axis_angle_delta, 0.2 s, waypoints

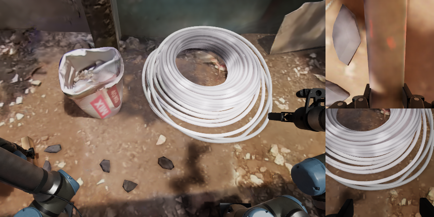R 376 -499 575, 46 -1 -89, -1 -100 1, 88. L 303 684 71, -1 0 -100, -42 91 0, 42. Camera 56 8 1223, 46 -7 -89, 0 -100 7

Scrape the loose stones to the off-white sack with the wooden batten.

left position: 0.0 -0.1 -1.5; rotation: -0.49 0.32 0.81 0.2; gripper: 0.2
